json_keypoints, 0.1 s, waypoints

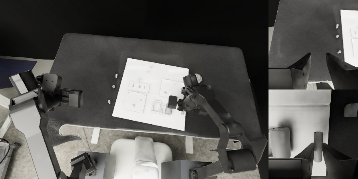R 310 -190 49, 7 -1 -100, -13 -99 0, 12. L 266 337 262, 63 -4 -77, -5 -100 1, 25. Camera 19 55 854, 43 2 -90, 8 -100 2
{"right": {"points": [302.2, -188.8, 168.8, 312.3, -173.9, 49.1, 308.2, -205.3, 49.0]}, "left": {"points": [190.3, 341.8, 354.4, 265.2, 314.9, 261.9, 267.5, 359.3, 261.5]}}

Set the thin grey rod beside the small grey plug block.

{"right": {"points": [294.4, -220.1, 158.7, 304.5, -207.5, 39.1, 301.0, -233.3, 38.9]}, "left": {"points": [190.4, 340.6, 354.0, 265.3, 314.0, 261.3, 267.5, 358.7, 261.1]}}
